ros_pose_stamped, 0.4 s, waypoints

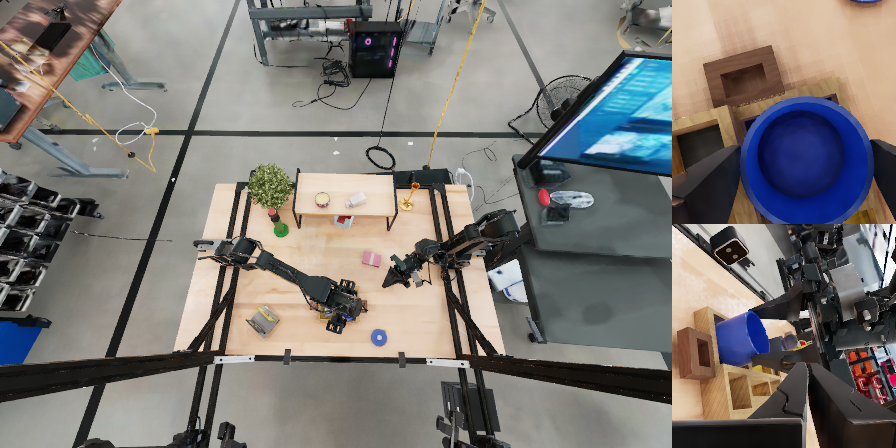R -121 -159 129, -61 78 -13, 23 33 92, 0. L -202 -31 58, -12 -40 -91, -96 29 0, 60. Camera -302 11 1037, 42 1 -91, 1 -100 0
right_pose: {position: {x: -0.1207, y: -0.1587, z: 0.1289}, orientation: {x: 0.101, y: -0.743, z: -0.570, w: 0.334}}
right_gripper: {position: 0.0000}
left_pose: {position: {x: -0.2016, y: -0.0309, z: 0.0578}, orientation: {x: 0.580, y: -0.786, z: 0.128, w: 0.173}}
left_gripper: {position: 0.0597}

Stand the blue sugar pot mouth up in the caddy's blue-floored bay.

right_pose: {position: {x: -0.1207, y: -0.1587, z: 0.1289}, orientation: {x: 0.102, y: -0.743, z: -0.571, w: 0.334}}
left_pose: {position: {x: -0.2012, y: -0.0305, z: 0.0489}, orientation: {x: 0.578, y: -0.787, z: 0.127, w: 0.173}}
left_gripper: {position: 0.0492}
